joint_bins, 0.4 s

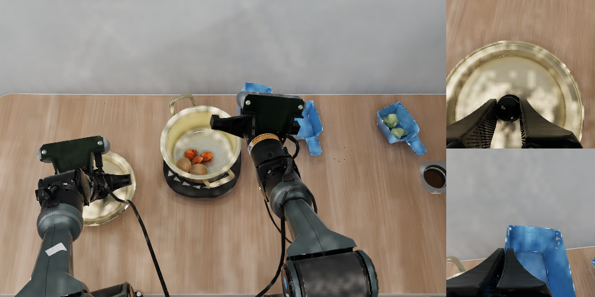R joints 8 80 -31 -12 -20 29, 377 -80 157, 89 23 -39, 11 -95 -30, 1. L joints 13 70 -29 1 29 4, 239 220 78, 46 9 -88, 20 -98 0, 22. Camera -120 -42 976, 44 1 -90, 1 -100 0

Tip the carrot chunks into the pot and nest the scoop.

111 138 130 89 129 108 0 128 128 128 128 128 128 0
